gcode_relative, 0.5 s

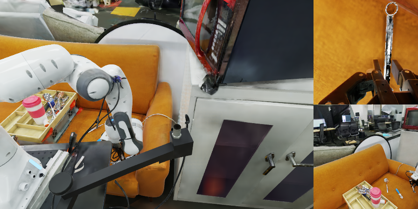R 273 -292 85, 4 1 -100, -94 -34 -5, 24. Camera -339 -469 1073, 73 -4 -68, -6 -100 0

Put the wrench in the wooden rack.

G91 G1 X-0.8 Y0.3 Z-0.3 A0.0 B0.0 C0.0 S23.4
